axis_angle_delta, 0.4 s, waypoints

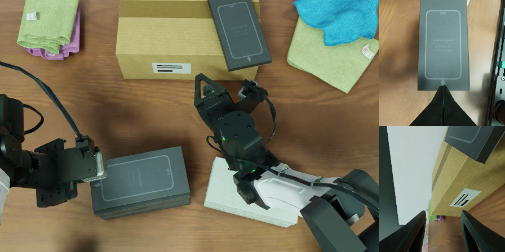R 397 -20 160, 92 34 -21, -8 -35 -93, 42. L 194 199 189, 9 -50 -86, -98 -19 1, 0. Camera 32 11 904, 35 0 -94, 0 -100 0

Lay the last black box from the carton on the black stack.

right position: 4.2 -2.3 -2.5; rotation: 0.76 0.09 -0.64 20.4; gripper: 4.1
left position: 0.0 0.0 0.0; rotation: -0.19 -0.94 -0.29 0.3
